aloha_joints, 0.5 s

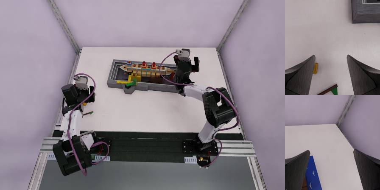R joints 22 100 54 49 50 -23, 469 -264 214, 88 -47 3, -44 -82 36, 85. L joints 21 56 27 -6 23 15, 292 359 111, 85 -8 -51, -11 -99 -3, 62. Camera -168 6 935, 48 2 -88, 2 -100 -2
[0.366, 0.972, 0.479, -0.097, 0.402, 0.270, 0.71, 0.388, 1.743, 0.938, 0.847, 0.875, -0.405, 0.98]

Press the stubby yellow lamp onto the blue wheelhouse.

[0.712, 1.104, 0.527, -0.346, 0.684, 0.671, 0.70, 0.388, 1.743, 0.938, 0.847, 0.875, -0.405, 0.99]
